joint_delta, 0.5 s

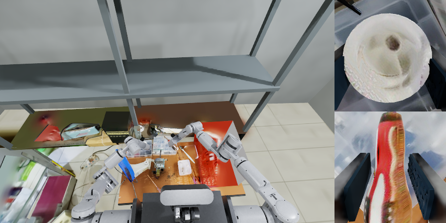R joints -16 109 29 -12 67 63 -14, 566 7 73, 18 34 -92, 65 -74 -14, 33. L joints -125 -81 140 -94 -23 88 -27, 556 238 69, 36 -18 -91, -43 -90 0, 47. Camera -64 56 1224, 65 -1 -76, -3 -100 -1

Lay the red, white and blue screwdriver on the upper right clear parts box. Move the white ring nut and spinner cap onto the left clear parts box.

R500500500500500500500523 L500501500501500499501525
